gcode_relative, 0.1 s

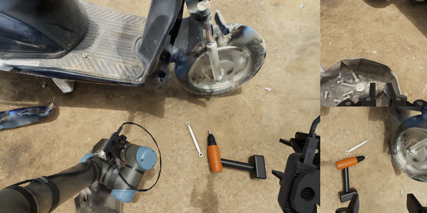R 378 -354 587, 49 1 -87, 86 -16 48, 69. L 491 160 126, 30 66 -69, 91 -42 -1, 17. Camera 304 -87 1008, 41 1 -91, 3 -100 0

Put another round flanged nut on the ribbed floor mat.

T1 G91 G1 X0.0 Y0.0 Z0.0 A0.0 B0.0 C0.0 S68.2
T2 G91 G1 X-9.3 Y1.0 Z-4.8 A0.3 B-0.1 C0.8 S17.6
